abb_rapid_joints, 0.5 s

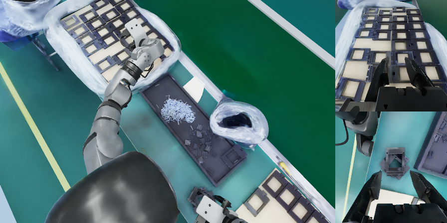R joints -4 -78 1 -50 8 30 80, 138 -160 64, -11 31 -95, 95 32 0, 62. L joints -52 59 -7 40 -86 16 87, 288 475 99, -4 81 -59, 100 5 0, 34. Camera 107 16 663, 19 25 -95, 80 -61 0
T_ROB_R: MoveAbsJ [-4.1,-77.9,0.9,-49.8,8.4,30.1,80.5], vmax, fine, tool0;
T_ROB_R: g_MoveTo 61.5;
T_ROB_L: MoveAbsJ [-51.6,59.0,-7.1,39.8,-85.6,15.9,86.7], vmax, fine, tool0;
T_ROB_L: g_MoveTo 33.9;

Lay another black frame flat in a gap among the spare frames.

T_ROB_R: MoveAbsJ [-3.0,-73.7,12.4,-41.4,8.3,19.0,71.4], vmax, fine, tool0;
T_ROB_R: g_MoveTo 66.2;
T_ROB_L: g_MoveTo 34.9;
